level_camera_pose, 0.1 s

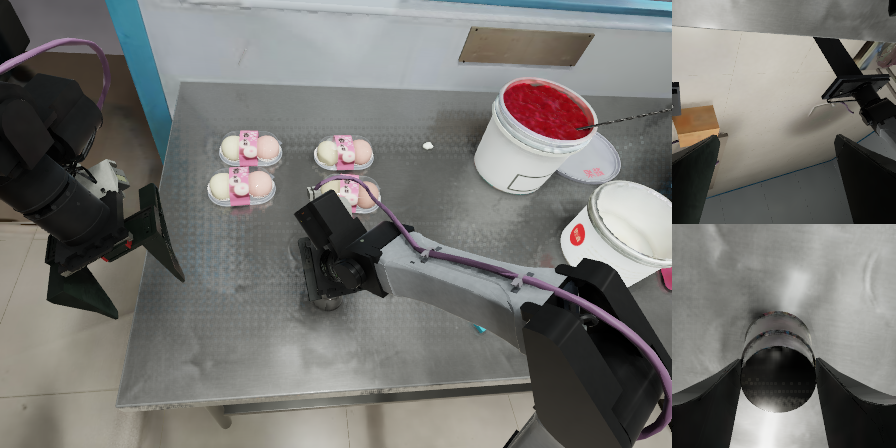R 58 647 318, -12 88 46, 96 0 26, 54. L -183 465 211, 41 91 -6, 84 -35 42, 87. Camera 698, 9 82 57, 99 -11 0
R515662329488588546596500526054 L454616303541591494584465542087

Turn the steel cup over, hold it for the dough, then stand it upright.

R516659329488588545597500526040 L464618304552584485577462551087
